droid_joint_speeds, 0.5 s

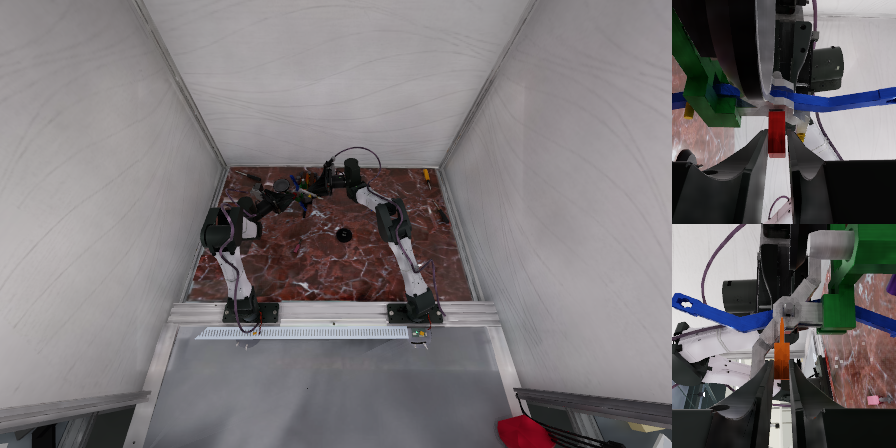R joints 24 149 116 24 -66 80, 469 98 160, -2 100 -5, 5 -5 -100, 10. L joints 2 117 44 76 48 -95, 437 180 152, 71 -71 3, 2 6 100, 11. Camera -178 4 964, 51 -1 -86, 0 -100 1

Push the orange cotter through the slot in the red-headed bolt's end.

[0.00, -0.02, 0.01, -0.13, -0.01, 0.02, 1.00, 0.00, 0.00, 0.00, 0.00, 0.00, 0.00, 1.00]
